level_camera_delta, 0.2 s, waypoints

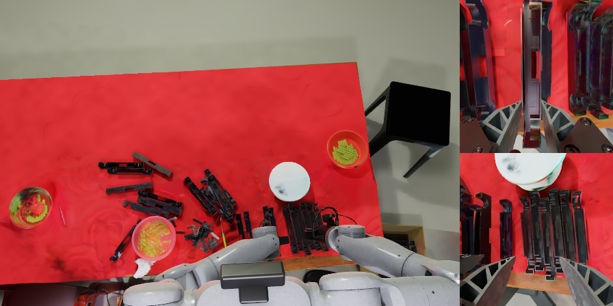R 282 1367 184, -25 94 25, 97 24 7, 50. L 133 1440 149, 13 99 10, 98 -14 12, 21. Camera 1524, -1 94 34, 100 1 0

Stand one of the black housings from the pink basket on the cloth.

R500500500500500500501 L497525501501500498479
